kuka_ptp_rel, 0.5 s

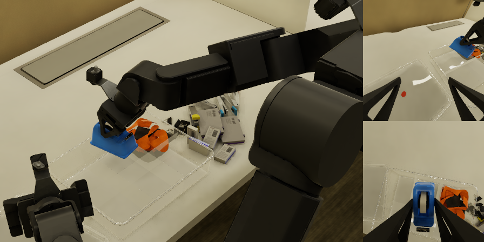R joints -58 -9 77 -70 -55 -61 64, 508 144 124, 44 17 -88, 23 -97 -7, 43. L joints -4 -40 15 97 47 -31 -41, 422 380 147, 80 -37 -47, -42 -91 0, 99. Camera -284 756 949, 53 -56 -63, -73 -69 -1

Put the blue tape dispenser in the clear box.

R: PTP_REL {A1 0.35, A2 -0.13, A3 -0.11, A4 0.38, A5 0.09, A6 0.27, A7 -0.33}
R: GRIP(30.2)
